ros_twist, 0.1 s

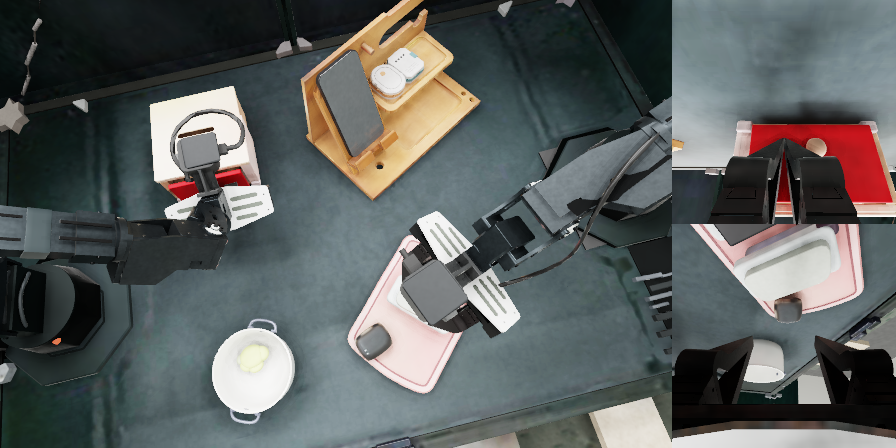R -128 -78 121, -19 52 -83, -94 -35 -1, 54. L 125 165 40, 68 0 -74, 0 100 0, 0. Camera -181 22 665, 32 -3 -95, -22 -97 -5

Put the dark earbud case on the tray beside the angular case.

right_twist: {linear: {x: 0.000, y: 0.000, z: 0.000}, angular: {x: 0.00, y: 0.00, z: 0.00}}
right_gripper: {position: 0.055}
left_twist: {linear: {x: 0.031, y: 0.000, z: 0.000}, angular: {x: 0.00, y: 0.00, z: 0.00}}
left_gripper: {position: 0.000}
